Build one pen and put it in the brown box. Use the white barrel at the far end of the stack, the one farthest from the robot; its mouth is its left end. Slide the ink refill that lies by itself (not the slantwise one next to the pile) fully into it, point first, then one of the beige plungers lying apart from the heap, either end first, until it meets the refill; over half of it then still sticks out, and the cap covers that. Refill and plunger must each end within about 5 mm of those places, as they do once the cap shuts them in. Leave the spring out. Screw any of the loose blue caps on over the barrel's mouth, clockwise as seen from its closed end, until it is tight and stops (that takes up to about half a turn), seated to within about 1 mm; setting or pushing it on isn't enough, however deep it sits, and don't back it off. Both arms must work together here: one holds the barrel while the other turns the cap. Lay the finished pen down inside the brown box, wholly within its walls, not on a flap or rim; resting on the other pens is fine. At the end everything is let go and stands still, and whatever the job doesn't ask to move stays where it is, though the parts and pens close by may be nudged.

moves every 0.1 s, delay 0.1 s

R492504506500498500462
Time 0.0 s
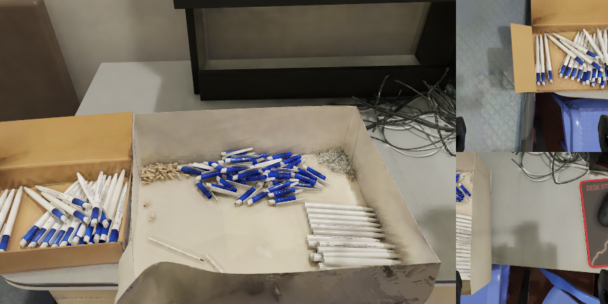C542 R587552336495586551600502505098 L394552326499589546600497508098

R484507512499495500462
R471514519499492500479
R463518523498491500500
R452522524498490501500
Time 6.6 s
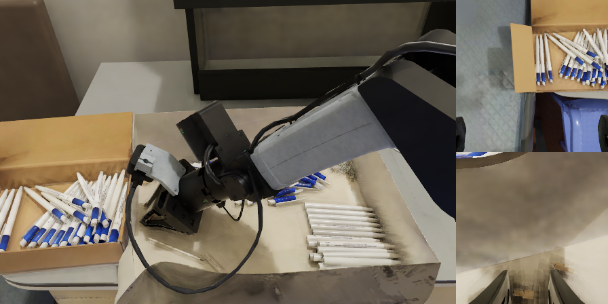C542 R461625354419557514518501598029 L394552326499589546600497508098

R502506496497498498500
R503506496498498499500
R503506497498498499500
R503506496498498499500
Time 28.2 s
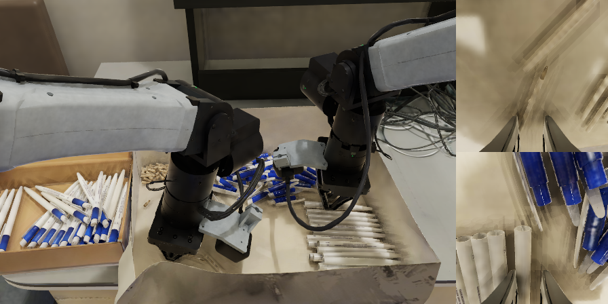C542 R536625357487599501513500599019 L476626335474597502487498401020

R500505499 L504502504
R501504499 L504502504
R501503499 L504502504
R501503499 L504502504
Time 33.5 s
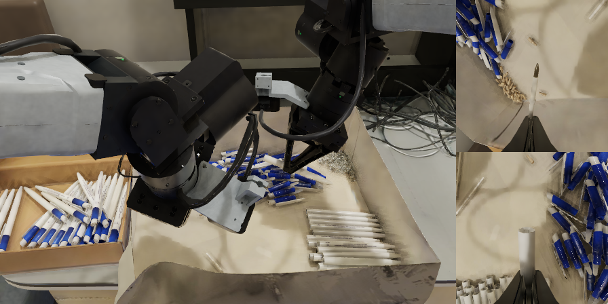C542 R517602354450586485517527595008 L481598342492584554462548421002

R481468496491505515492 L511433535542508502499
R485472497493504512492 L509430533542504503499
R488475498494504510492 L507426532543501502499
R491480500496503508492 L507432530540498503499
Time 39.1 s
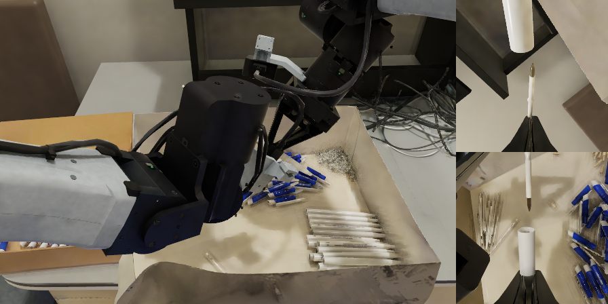C542 R510593352435573480517540590008 L492576360493521597444580478001

L500487500503499497499
L500485500503499496499
L499485500503499496499
L499485500503499497499
L500488500502499497499
L500490500502499497499
L500490500502499497499
L500489500502499497499
L500489500502499497499
L500489500502499497499
L500490500502499498499
L500490500502499498499
L500490500502499498499
L500490500502499498499
L500490500502499498499
L500491500
L499493500
L498495500
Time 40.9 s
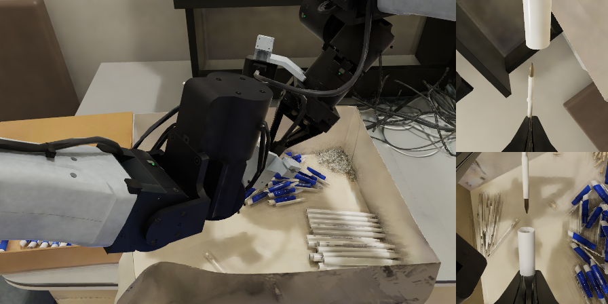C542 R510593352435573480517540590008 L493575360493521598445581479001

L498496500
L499496500
L499496500
L499496500
L499496500
L499496500
L499496500
L499496500
L499497500
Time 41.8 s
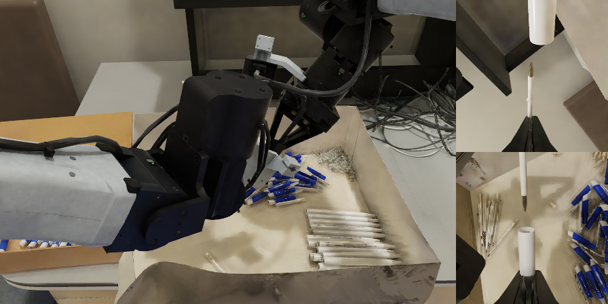C542 R510593352435573480517540590008 L493574360492520598446581479001

hold
hold
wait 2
L500504499500500498499
L501507499500499497499
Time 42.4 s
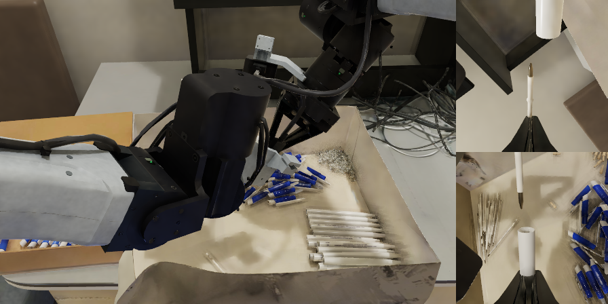C542 R510593352435573480517540590008 L493573360492520598446582479001

L501510498500499496499
L502513497500499496499
L502515497
L502517497
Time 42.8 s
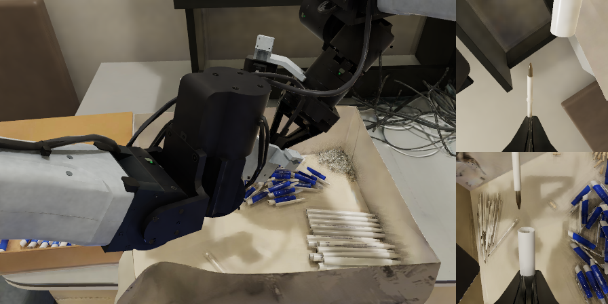C542 R510593352435573480517540590008 L493572360492519598451585480001

L501519497
L500520497497500502499
L500521497497500503499
L500521497497500503499
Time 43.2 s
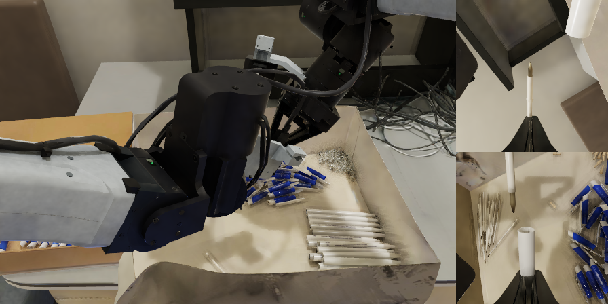C542 R510593352435573480517540590008 L493571360493518598454587481001

L500521497497500504499
L500521497497500504499
L500521498497500504499
L500521498497501504499
L500522497496501504499
L500522497496501505499
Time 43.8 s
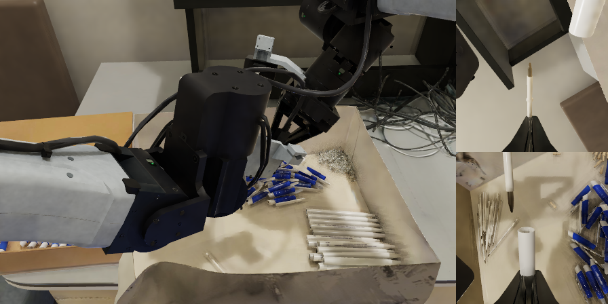C542 R510593352435573480517540590008 L493571360492517598455587481001

L500521498496501505499
L500521498496501505499
L500521498496501505499
L500500500500500500499
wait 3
L500506499499500501499
L500517498497501504499
L500522497496501505499
L500522497496501505499
L500519498497501504499
L501517499497501504499
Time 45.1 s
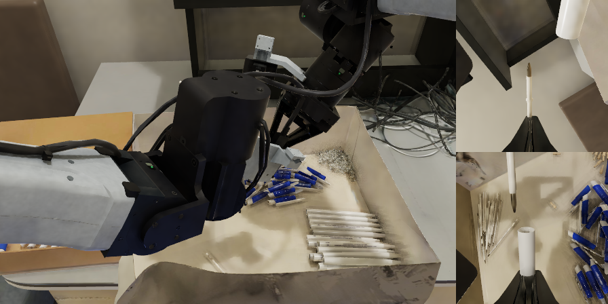C542 R510593352435573480517540590008 L493572360492518598454587481001

L501517499497501504499
L501516499497501504499
L501516499497501503499
L501516499497501503499
L501516499497501504499
L501516499497501504499
L501516499497501504499
L501516499497501503499
L501516499497501504499
L501516499497501503499
L502515499498501503499
L502515499498501503499
L502514499498501503499
L502514499498501503499
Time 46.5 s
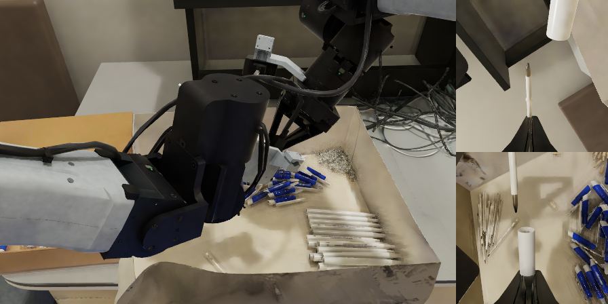C542 R510593352435573480517540590008 L492573359492518598454586480001

L502514499498501503499
L502514499498501503499
L502513500498501503499
L502513499498501503499
L502512499498501503499
L502509499
L502509500
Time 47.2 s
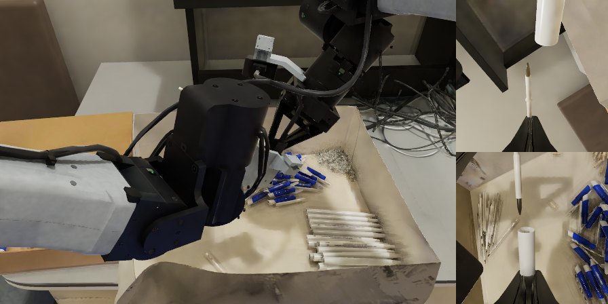C542 R510593352435573480517540590008 L492575359492519598453586480001

L502509500
L502508500
L502508500
L502509500
L502509500
L502508500
L502508500
L502508500
L502508500
L502508500
L502508500
L501505500
L501503500
hold
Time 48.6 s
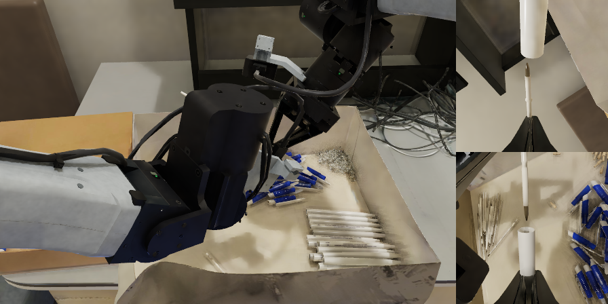C542 R510593352435573480517540590008 L493576359492520598452585479001

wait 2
L500501500499501504499
L500500500499502508499
L500500500499501508499
L500500500499501505499
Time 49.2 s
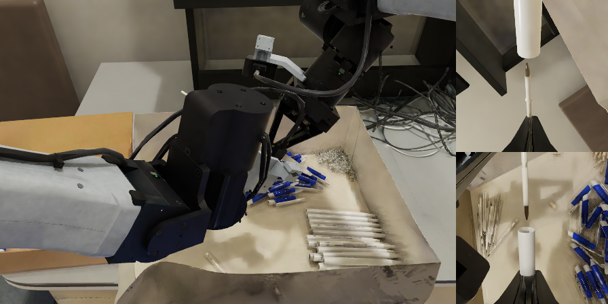C542 R510593352435573480517540590008 L493576359492520598448583479001

L506501500499504503499
L512503500498508501499
L514504500497509502499
L514504500498509502499
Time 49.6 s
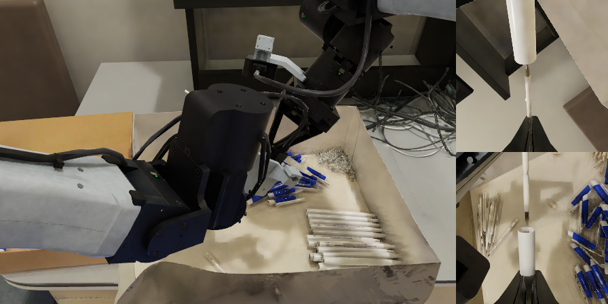C542 R510593352435573480517540590008 L494577359495520598445581480001

L510503500498507502499
L506501500499505502499
L507502498500501500499
L508504497501498499499
